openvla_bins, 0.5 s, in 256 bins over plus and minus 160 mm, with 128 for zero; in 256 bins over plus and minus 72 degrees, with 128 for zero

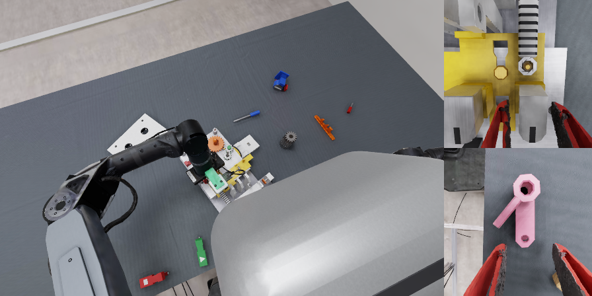R 415 148 733, -22 45 86, -46 -83 32, 34. L -39 98 701, 15 55 82, -80 55 -22, 31. Camera 773, 0 -38 -93

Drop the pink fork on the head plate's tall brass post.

125 134 140 128 128 128 78 128 128 128 128 128 128 81
